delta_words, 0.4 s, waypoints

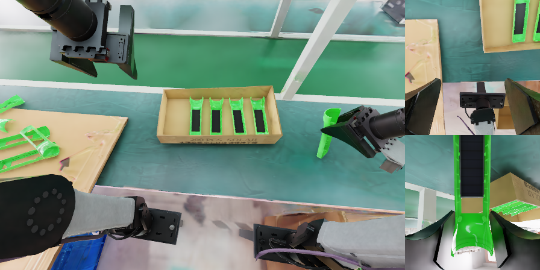R 361 415 243, -25 94 22, -77 -6 -63, 46. L -194 237 283, 5 90 44, 99 0 -11, 87. Camera 549, -2 88 47, 100 2 0

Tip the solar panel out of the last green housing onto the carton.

R left 2 up 7 away 14 tipaway 10 cw 4 tipleft 3 close 46 L right 0
